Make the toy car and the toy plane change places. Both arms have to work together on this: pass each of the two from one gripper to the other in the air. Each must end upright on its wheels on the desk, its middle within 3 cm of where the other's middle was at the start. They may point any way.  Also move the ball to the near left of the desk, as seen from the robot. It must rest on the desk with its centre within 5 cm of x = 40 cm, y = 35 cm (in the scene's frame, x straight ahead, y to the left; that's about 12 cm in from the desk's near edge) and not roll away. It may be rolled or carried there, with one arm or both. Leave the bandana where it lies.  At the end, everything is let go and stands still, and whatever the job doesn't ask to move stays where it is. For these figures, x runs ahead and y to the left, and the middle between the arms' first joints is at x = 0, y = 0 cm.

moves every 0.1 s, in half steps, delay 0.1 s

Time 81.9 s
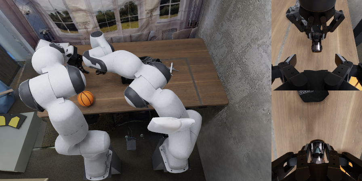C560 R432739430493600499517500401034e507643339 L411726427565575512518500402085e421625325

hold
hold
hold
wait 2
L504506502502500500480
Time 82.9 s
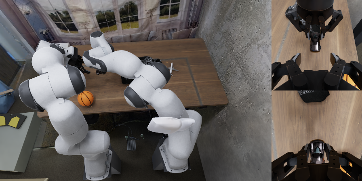C560 R433739431493600499517501401034e507644339 L412728426564576511518499402065e422625325

L541540514
L538538518
L536538520506500497500
L532536521506498497500
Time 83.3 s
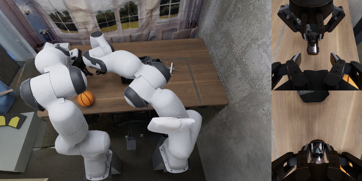C560 R433739431493600499517500401034e507644339 L417732425563577510517499401065e422625325

L528534523504498496500
L526532525
L524530525
L523530527504498496500
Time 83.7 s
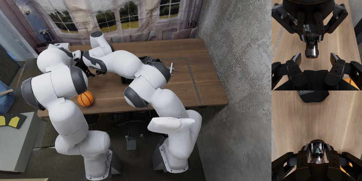C560 R433739430493600499517500401034e507644339 L419735425563577510517499401065e423625326

L520528524504498496500
L520526524504498496500
L518526524504498496500
L516522524504498496500
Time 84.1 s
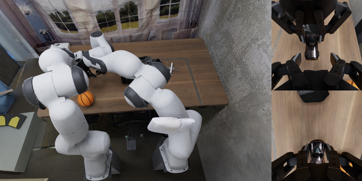C560 R433739430493600499517500401034e507644339 L421737426563577510517499401065e423625327

L514520524504498496500
L514518524504498496500
L512516523504498496500
L510516519
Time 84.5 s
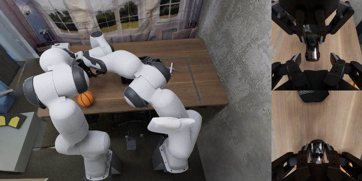C560 R433739430493600499517500401034e507644339 L422738427564576511517500401065e424626328

L505512515
L501504510500500498460
L497498508500500500460
L495492508500500500460
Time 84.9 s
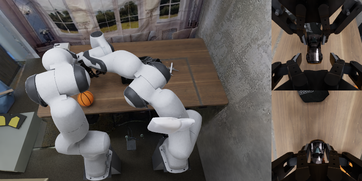C560 R433739430493600499517500401034e507644339 L423740428564576512517500402048e424627329

L498492504500500500460
L498494502500500500466
L498496500500500498466
L498496500500500498466
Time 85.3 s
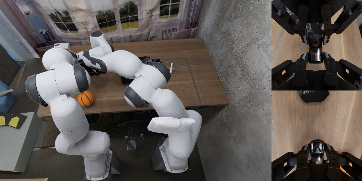C560 R433739431493600499517500401034e507644339 L423740429564576512517501402034e424627330

L498496500
L498496500
L498496500
hold
R500504498
R502504498
R502504498
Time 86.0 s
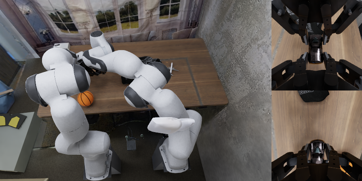C560 R432739431493600499517500401034e507644339 L423740428565575512517501402034e424627330

R502504500
R502504500
R502504500
R502504500
R502504498
R502504498
R502504498
R502504500
R502504500
R502504500
R502504500500500500530
R502504500500500500530
R502504500500500500530
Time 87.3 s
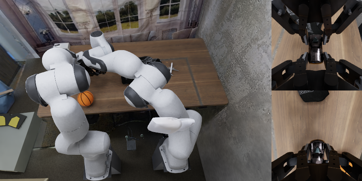C560 R433739430493600499517500401043e507644339 L423739429565575512518501402034e424627330

R500500502500500500522
R495492508502500502509 L503506490
R491486511 L505510486
R491486511 L505510486
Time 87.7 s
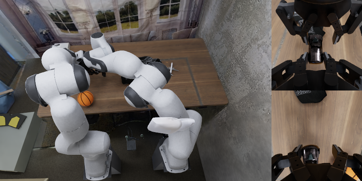C560 R434741429494600497517498401064e507644339 L422738430565575513518502402034e424627330

R491486509 L505512488
R493490507 L503510490
R496496504 L503508492
L500504496
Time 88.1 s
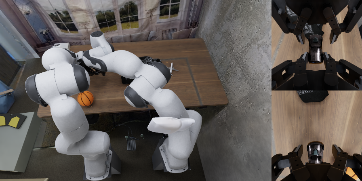C560 R433739430493600499517500401064e507644339 L423739429566574512518501402034e424627330

hold
R500494500
R502484500
R508462503500498500521
R514442503500498500521
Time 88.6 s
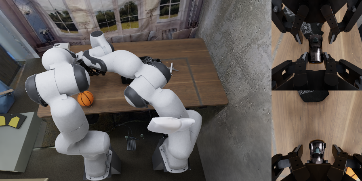C560 R432738431492600499517500401066e508643339 L423739428566574512518501402034e424627330

R541436510498492498519 L508500501500498504490
R569440517498486496506 L516500500
R565460515498488496500 L516498498
R579486518501486494500 L528496497498496502490
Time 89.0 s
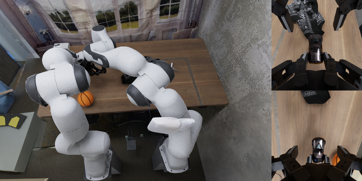C560 R437729434490599498522501402085e511641339 L424740429565575512517501402034e424627330

R589506517499482492500 L539492496498492502490
R601520517499478492500 L549490495498490502490
R583518511499484492500 L543486494498490502490
R587516511501484494500 L549482495498490500490
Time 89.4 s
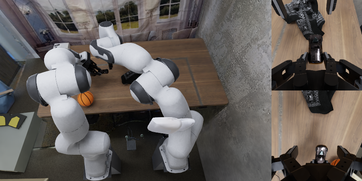C560 R448730438491600497530499405085e515639341 L428741429563577512518501402034e425626329

R587512513501482494500 L553480495498488500490
R595514516503478494500 L559480496498486500490
R581512514503482494500 L553482495498486498490
R585514515503482494500 L557482496498486498490
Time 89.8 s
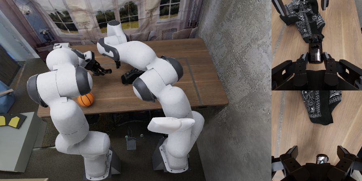C560 R459732442491600495538499408085e518637343 L435740429561578513520500402034e427625327

R587514517503480494500 L559482496500486498490
R594516520502478496500 L562482498500484498490
R581514514502482496500 L555482498500486496490
R583514515502482496500 L555482496498486496490
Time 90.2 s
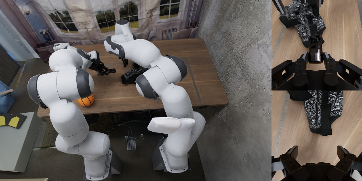C560 R469734446492600495546499411085e521637344 L441739430560579515523501403034e429624325

R585514515502480496500 L555482496498484496490
R589514517500478496500 L559482498498484496490
R577512514500482496500 L553482497498486496490
R579514516500482496500 L555482496498486496490
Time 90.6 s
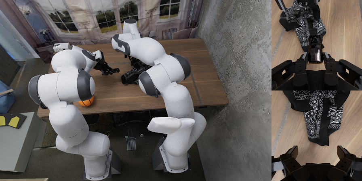C560 R482736451492599494555499417085e525636347 L450739430559579516527500404034e431623323

R581514516500480496500 L557482496500484498490
R588518519501478494500 L561482496500484498490
R575516514501482494500 L553484495500486496490
R579518516501482494500 L555482494498486496490
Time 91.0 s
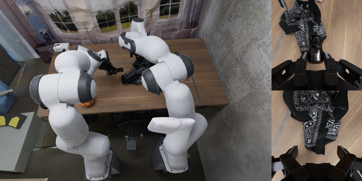C560 R494737455492599493563500422085e528636349 L457738430557580519530501405034e432623321

R581520518501480494500 L553484495498486496490
R588524523501478494500 L559482496498484496490
R576522520499482494500 L551484495498486496490
R580526522499482494500 L553484495498486496490
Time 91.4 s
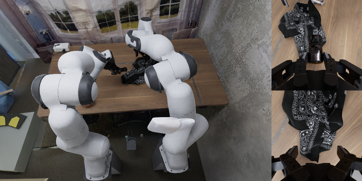C560 R505739458492599493570501428085e531637351 L464737430556580520533501406034e434622320

R582526527499480494500 L555484496498486496490
R587528529499478494500 L559482496498484496490
R572524528499482494500 L551484495498486496490
R575522532499480492500 L551484493498486496490
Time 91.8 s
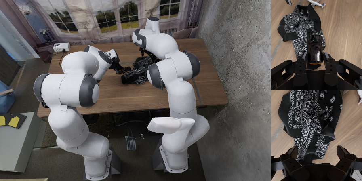C560 R517741461492599492576501435085e535638354 L472737431555580522536501407034e436622320

R577522534499480492500 L553484493498486496490
R585524537497476494500 L557482494498484496490
R571522530497482494500 L549484493498486496490
R577524530495480493500 L551484493498486496490
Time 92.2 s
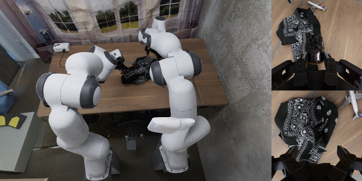C560 R526743465492599492581502442085e537640357 L478736431554581524539501408034e437622319

R579524532495480493500 L551484495498486496490
R585526535495478493500 L557484496498484496490
R571522530495482493500 L549484497498486496490
R575526530495480493500 L553486497498486496490
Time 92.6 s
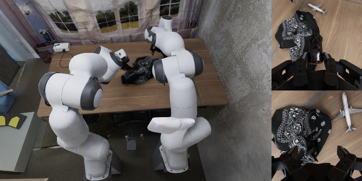C560 R538746469492599491586502449085e541643361 L485735430553581526542501409034e439622319

R577530530495478493500 L552486499498486496490
R585532533495476493500 L558486502498484496490
R572528528495482493500 L550488501498486496490
R573532530495482493500 L554488504498486496490
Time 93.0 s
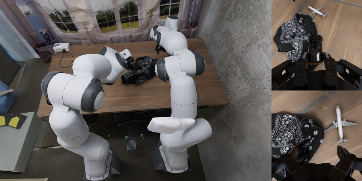C560 R550749474493599490591503459085e545647366 L493734430551581528546502411034e441622318

R575536530495480493500 L554490506498486496490
R575538532495478493500 L555492510498486496490
R568536527495480493500 L551492511498488496490
R560534524495484493500 L547494513496488496490
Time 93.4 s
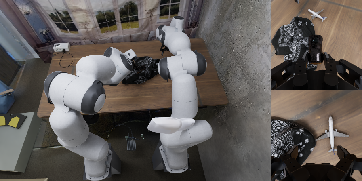C560 R560753478493599490595503467085e549652371 L500733429550581530549502413034e442622318

R550530521495486493500 L541498516496490496490
R542526518495488493500 L534502518496490498490
R535522516495488493500 L530504517498490498490
R531518511495490493500 L526504517498492498490
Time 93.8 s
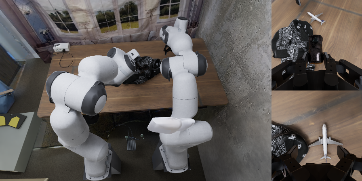C560 R566756480493599489596503472085e552657373 L504732429550581531551501414034e443622318

R527516509495492493500 L524504517498492498490
R523514506495492493500 L522502516498492498490
R523514506495492493500 L522502516498492498490
R523514506495492493500 L522502516498492498490
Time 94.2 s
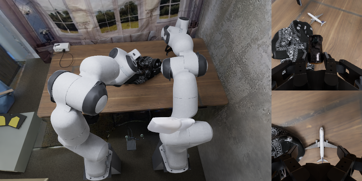C560 R569758482493599489597504475085e554659375 L506732429550581532552501415034e444623318

R524514504495494493500 L523502514498494498490
R520514504495496493500 L521502514498494498490
R514512501495496493500 L516502516496494498490
R510510499495496493500 L512502515496494500490
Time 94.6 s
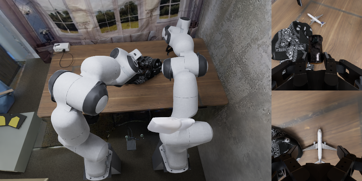C560 R571759482493599489597504477085e554661376 L507732429550580532553501415034e445623319

R508508499495496493500 L512502515498494500490
R508506499495496491500 L510504515
R508506499495498491500 L511504513
R506506499497498494500 L509504513
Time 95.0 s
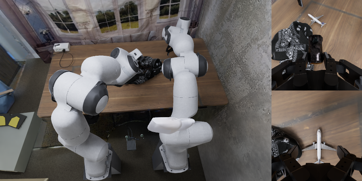C560 R571759482495599488598502478085e555662376 L508732429550580532554501416034e445623319

R504506500 L505504511
R502504500 L501502508
L498500504
L496498502
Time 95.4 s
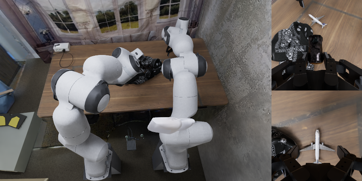C560 R572760482497599487598500480085e554663377 L509733431549581533555500416034e446624320

L496498498
L498498496
L498498496
L500498496
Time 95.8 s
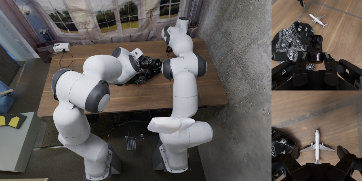C560 R572760483497599487598500479085e554663377 L509733431549581533555501416034e446624321

L498498496
L498498496
L498498496
L498498496
R500506496500500500462 L498498496
R500514496500500500462 L498498496
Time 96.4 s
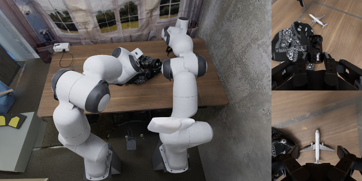C560 R572760483497599487598500478083e554663377 L509733431549581533555501416034e446624321

R499538494500500500464 L498498496
R499562490500500500480 L498498496
R499580490500500500495 L498498496
R501584494 L498498496
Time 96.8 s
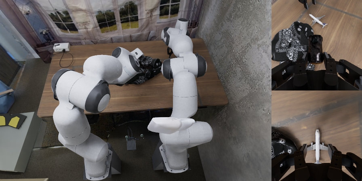C560 R571765481497599485598500479047e554664378 L509733431549581533555501416034e446624321

R500576496 L498498496
R502552500 L498498496
R502540502 L498498496
R502530502 L498500496
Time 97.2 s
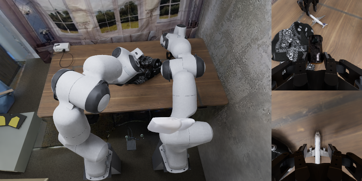C560 R571774480497599484598499479046e554668379 L509732431549581533555501416034e446624320

R502528502
R502530500
R502528500
R502528500
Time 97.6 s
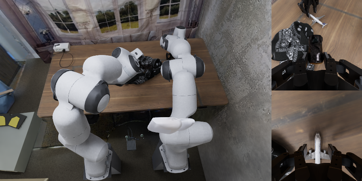C560 R571777479497599484598499479046e554669380 L509732431549581533555501416034e446624320

R502528502
R502526502
R502522502
R502518502
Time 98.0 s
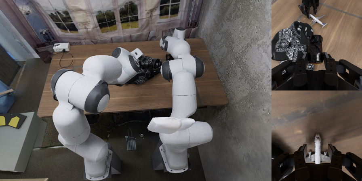C560 R571780479497599484598499479046e554670380 L509732431549581533555501416034e446624320

R502514502
R502510504
R502510504
R502508504
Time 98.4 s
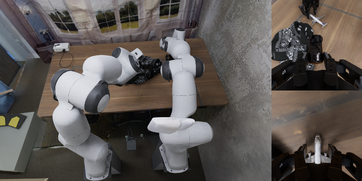C560 R571780479497599484598499479046e554670380 L509732431549581533555501416034e446624320

R502508502
R500506500
hold
hold
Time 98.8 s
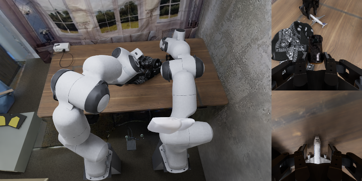C560 R572781479498599486598499478046e554670380 L509732431549581533555501416034e446624320

hold
hold
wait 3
R498498500500498502460
R500498500500498502460
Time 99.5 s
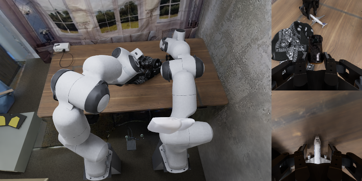C560 R571782479497599486598500478044e554670380 L509732431549581533555501416034e446624320

R500498500500498502460
R500498500500498500471
R500498500500500500486
R500498500500500500486
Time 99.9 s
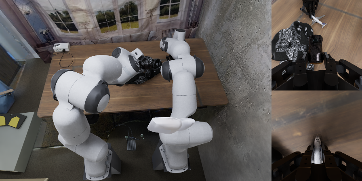C560 R571782480497599486598500479014e554670380 L509732431549581533555501416034e446624320

R500498500500500500486
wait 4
R500492500 L511502507498498500490
R500488500 L521506512500494500490
R500470498 L546516525500488500490
R500456498 L568526541500480500490
R503452494 L571532548500480500490
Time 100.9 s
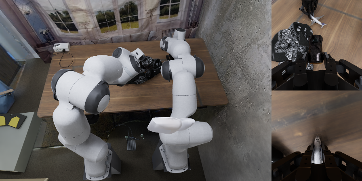C560 R571779481497599488598500479014e555669380 L512732431549580534557500418034e448625321

R512448485496502500490 L579542556500478502490
R523448476496504500490 L580548565502478504490
R531450469496506498490 L583548571502474504490
R531460469496506498490 L568540563504478504490
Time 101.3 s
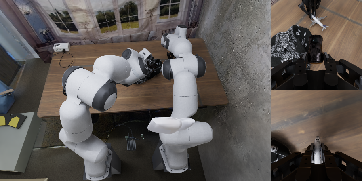C560 R573771481495599488597502477014e555665378 L524736435546581538565499424034e454629327

R545468458496510496490 L568538565504478502490
R557474452496512496490 L570538566506478503490
R568476445496516496490 L575538570506476503490
R559480452496514496490 L566532563506480503490
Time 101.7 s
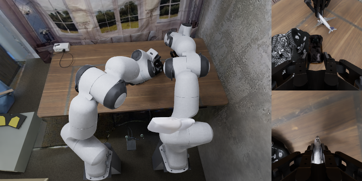C560 R578767477495599488596502474014e557660376 L532740440542581541571499429034e462634331

R565482451498516496490 L570536564506480503490
R570484449500518496490 L574538566508478501490
R578486446500522496490 L579542571508476501490
R563488452500518496490 L568536563510480501490
